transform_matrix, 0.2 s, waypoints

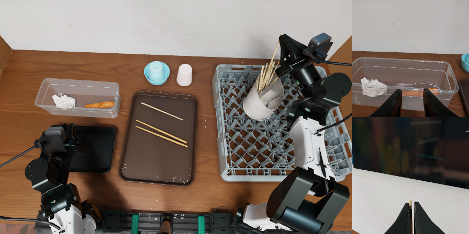R 463 -303 432, 85 47 25, 46 -88 8, 3. L 271 323 217, 99 6 -9, 6 -100 0, 19. Camera 8 -4 869, 43 -2 -90, 2 -100 3
right matrix: -0.262 0.464 0.846 0.463 -0.049 -0.882 0.469 -0.303 0.964 0.081 0.254 0.432; gripper: 0.003
left matrix: 0.091 0.064 0.994 0.271 0.005 -0.998 0.064 0.323 0.996 -0.001 -0.091 0.217; gripper: 0.019

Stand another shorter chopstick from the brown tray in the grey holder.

right matrix: -0.230 0.466 0.854 0.459 -0.058 -0.883 0.466 -0.309 0.971 0.058 0.230 0.374; gripper: 0.000
left matrix: 0.090 0.063 0.994 0.271 0.005 -0.998 0.063 0.323 0.996 -0.001 -0.091 0.217; gripper: 0.020
